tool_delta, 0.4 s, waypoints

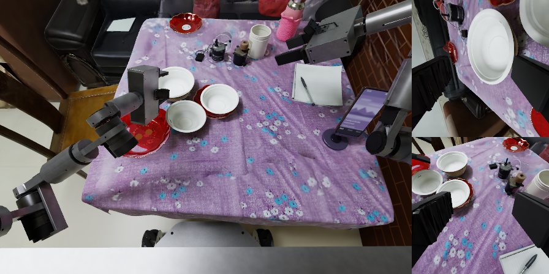R 229 380 482, -64 66 38, 53 2 85, 72. L -143 483 448, 21 57 79, -12 82 -56, 72. Base. Head 0 62. Camera 602, 0 88 47, 100 1 0

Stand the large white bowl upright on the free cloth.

R500501500500500500499 L498508503499500503500 B500500500 E500499
